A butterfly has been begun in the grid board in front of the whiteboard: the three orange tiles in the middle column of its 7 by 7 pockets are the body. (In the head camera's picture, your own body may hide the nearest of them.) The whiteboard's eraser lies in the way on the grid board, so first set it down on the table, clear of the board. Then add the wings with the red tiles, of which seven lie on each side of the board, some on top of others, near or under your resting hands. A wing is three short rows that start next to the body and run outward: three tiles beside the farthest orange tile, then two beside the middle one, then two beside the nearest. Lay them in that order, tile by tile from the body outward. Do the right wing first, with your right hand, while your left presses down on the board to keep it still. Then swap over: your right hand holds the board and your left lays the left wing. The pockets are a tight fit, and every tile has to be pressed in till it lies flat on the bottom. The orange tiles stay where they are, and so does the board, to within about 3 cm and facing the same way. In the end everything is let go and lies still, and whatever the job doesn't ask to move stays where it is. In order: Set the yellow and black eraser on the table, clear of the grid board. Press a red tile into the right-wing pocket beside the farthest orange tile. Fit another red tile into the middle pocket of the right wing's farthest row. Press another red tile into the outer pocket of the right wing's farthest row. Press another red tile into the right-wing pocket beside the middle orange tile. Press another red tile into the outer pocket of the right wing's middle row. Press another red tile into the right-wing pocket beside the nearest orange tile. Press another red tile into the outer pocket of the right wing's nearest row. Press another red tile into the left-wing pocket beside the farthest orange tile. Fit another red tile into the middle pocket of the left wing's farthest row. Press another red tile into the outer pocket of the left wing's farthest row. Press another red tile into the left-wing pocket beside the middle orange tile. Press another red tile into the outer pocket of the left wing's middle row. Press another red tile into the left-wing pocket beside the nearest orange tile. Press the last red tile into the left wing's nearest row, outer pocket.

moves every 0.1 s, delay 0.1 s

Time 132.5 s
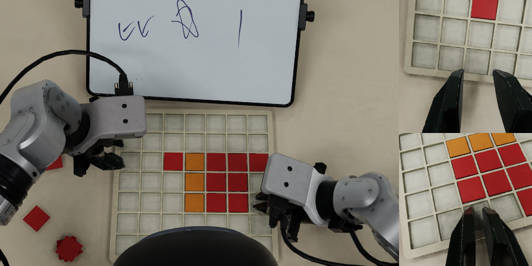C567 R522716317430569520528500596009e575667269 L474711329544590506513500401033e440664285

R501503497 L467498504510497493513
R501503497 L469499503509497494513
R501503497 L473499504508497495507
R501503497 L476500504506497496500
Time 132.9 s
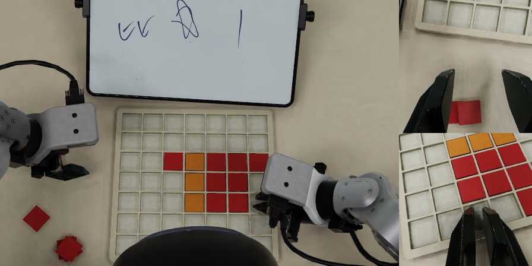C567 R522716317430569520528500596009e575667269 L462711330549585518517510402045e433665278

R501503497 L483500503505498497500
R501503497 L485502502504498498500
R501503497 L486503501503498498500
R501503497 L486504501502497499500
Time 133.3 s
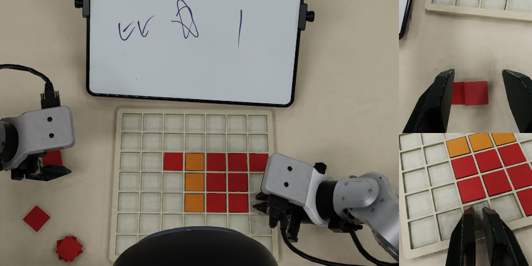C567 R522716317430569520528500596009e575667269 L458712330551583522518514403045e431665276

R501503497 L488504500502497499500
R501503497 L488504500502497499500
R501503497 L488504500
R501503497 L488503501502498499500
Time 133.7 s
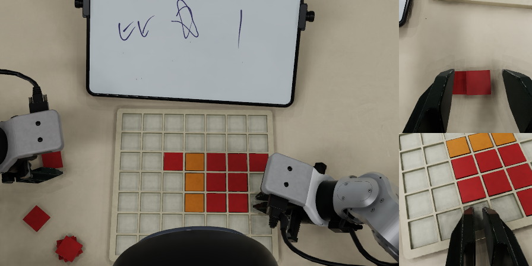C567 R522716317430569520528500596009e575667269 L455713331551582525520516403045e431666275

R501503497 L490503500
R501503497 L493503499
R501503497 L495502499
R501503497 L496502499
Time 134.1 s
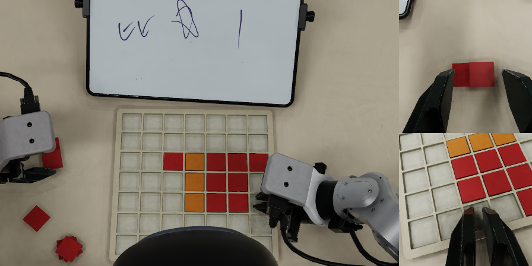C567 R522716317430569520528500596009e575667269 L453713331552582526520517404045e431666275

R501504497 L497502498
R501503497 L497502498
R501503497 L498501499
R501504497
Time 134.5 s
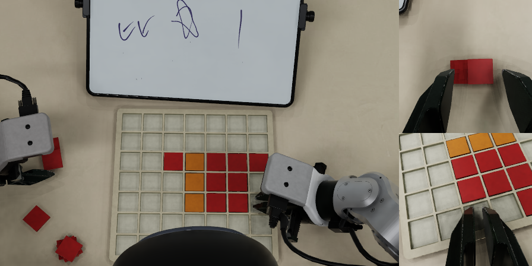C567 R522716317430569520528500596009e575667269 L453714330552582526521517404045e431666275

R501503497
R501503497
R501503497 L500504499499499500494
R501503497 L500507498499498499494
R501503497 L500507498499498499493
R501503497 L500505499499499499495
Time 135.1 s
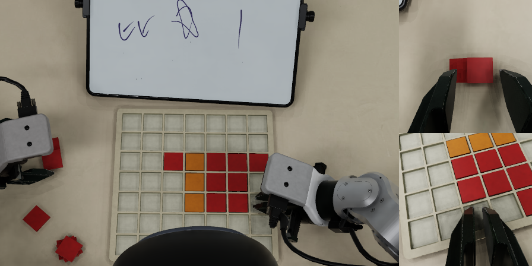C567 R522716317430569520528500596009e575667269 L452715330551582526523516404038e431666274

R501503497 L501502500500500500494
R501503497
R501503497
R501503497
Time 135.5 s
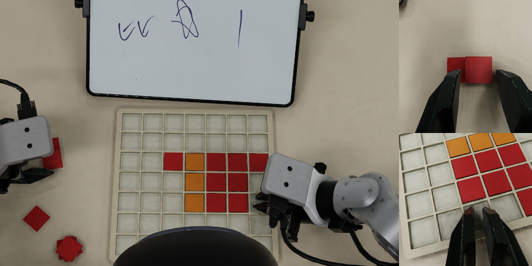C567 R522716317430569520528500596009e575667269 L453716330552581526523516404033e431667274

R501503497
R501503497
R501503497 L500501500500500500480
R501503497 L500501500500500500480
R501503497 L500501500500500500489
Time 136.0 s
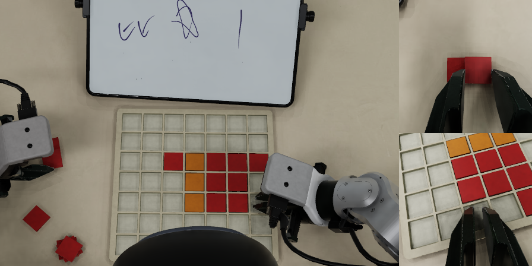C567 R522716317430569520528500596009e575667269 L453716330552581527523516404025e431667274

R501503497 L500501500500500500489
R501503497 L500501500500500500489
R501503497 L500497500
R501503497 L500493500
R501503497 L508488499497501502490
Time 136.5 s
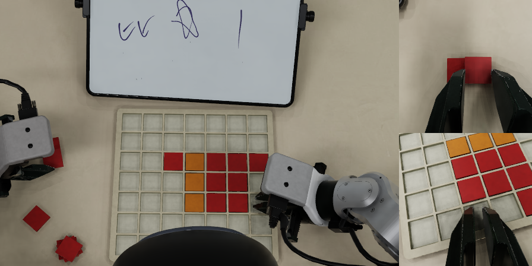C567 R522716317430569520528500596009e575667269 L453715330551582527523517404024e431666275

R501503497 L517484498495503502490
R501503497 L530486498492505504490
R501503497 L537492496490506505490
R501503497 L533497495490505506490
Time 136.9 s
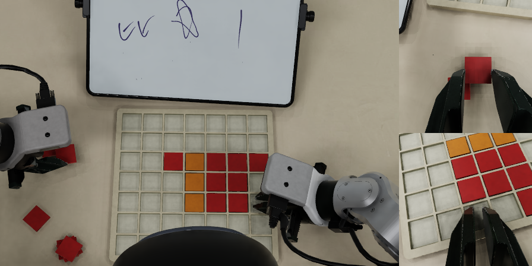C567 R522716317430569520528500596009e575667269 L462711330550585517518510402024e433665278

R501503497 L532501494490505507490
R501503497 L533501494490506507490
R501503497 L532501495490506507490
R501503497 L524503496491505507490
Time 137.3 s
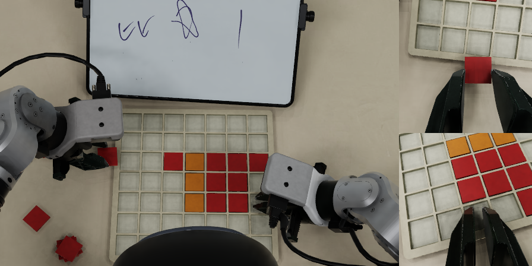C567 R522716317430569520528500596009e575667269 L475711329546589503509499400024e440664285

R501503497 L518504498493503506490
R501503497 L515503498495503505490
R501503497 L512502499496502505490
R501503497 L510501500497502504490
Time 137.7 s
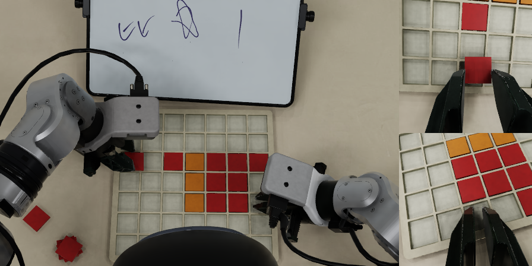C567 R522716317430569520528500596009e575667269 L483712328540591493505491401024e447664290

R501503497 L508500500497502503490
R501503497 L507500500498502502490
R501503497 L506499501499502502490
R501503497 L506501502e507493505
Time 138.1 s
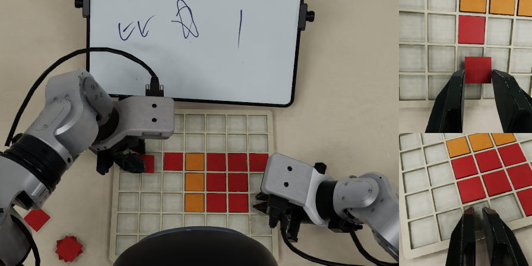C567 R522716317430569520528500596009e575667269 L485713328538592490504488401024e450663292

R501503497 L505503503e507494504
R501503497 L504503502
R501503497 L502501501
R501503497 L501499501
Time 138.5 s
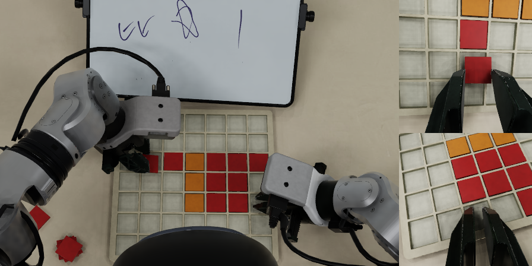C567 R522716317430569520528500596009e575667269 L486714328537592490503488401024e452662293

R501503497
R501503497
R501503497
R501503497
R501503497
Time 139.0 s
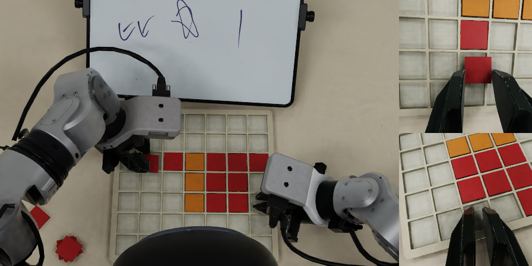C567 R522716317430569520528500596009e575667269 L486714328537592490503488401024e452662293

R501503497
R501503497 L501499501
R501503497 L501499502500499500490
R501503497 L502499503
R501503497 L501500504
R501503497 L501500504
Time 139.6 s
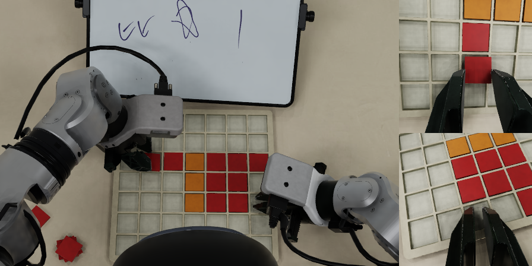C567 R522716317430569520528500596009e575667269 L487714329537592490504488401024e453662293

R501503497 L501500503
R501503497 L502500502
R501503497 L502499502
R501503497 L501499502
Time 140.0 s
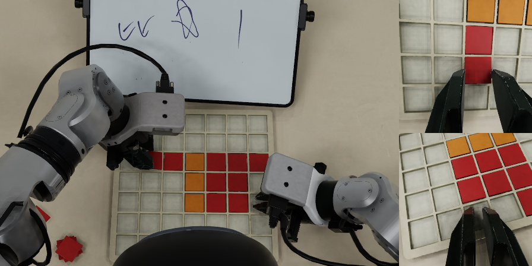C567 R522716317430569520528500596009e575667269 L487714329537592489504487401024e454662294

R501503497 L501499502
R501503497 L501499502
R501503497 L501499502
R501503497 L501499502
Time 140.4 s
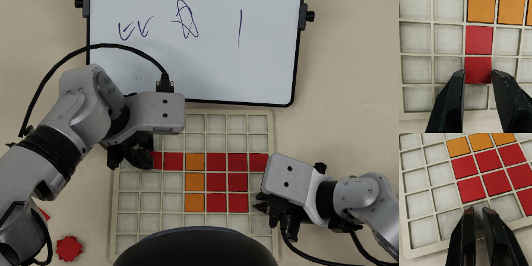C567 R522716317430569520528500596009e575667269 L487714330537592489504487401024e454662294

R501503497
R501503497
R501503497
R501503497
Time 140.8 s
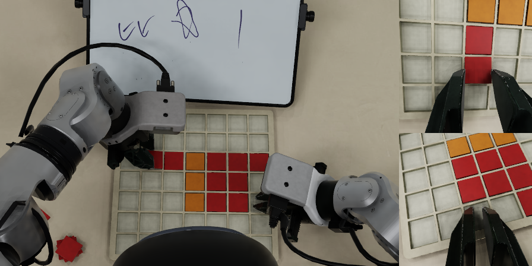C567 R522716317430569520528500596009e575667269 L487714330537592490504487401024e454662294

R501503497 L500499500500500500514
R501503497 L500500500500500500509
R501503497 L500500499500500500505
R501503497 L499501498
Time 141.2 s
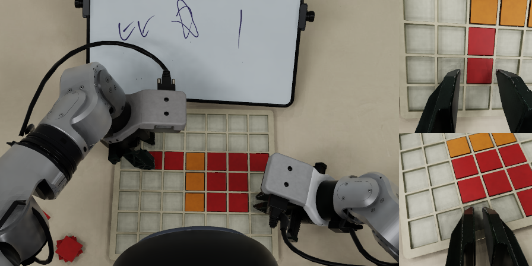C567 R522716317430569520528500596009e575667269 L488713330537592491503489401034e454661294

R501503497 L499501498
R501503497 L498502498
R501504497 L498497499
R501503497 L499492499
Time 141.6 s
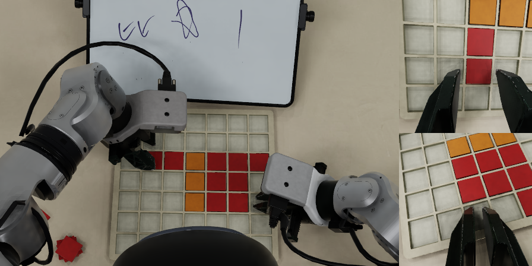C567 R522716317430569520528500596009e575667269 L487713330537592491504489401034e454661294

R501503497 L500493499
R501503497 L502495500
R501503497 L501497500
R501503497 L501498500
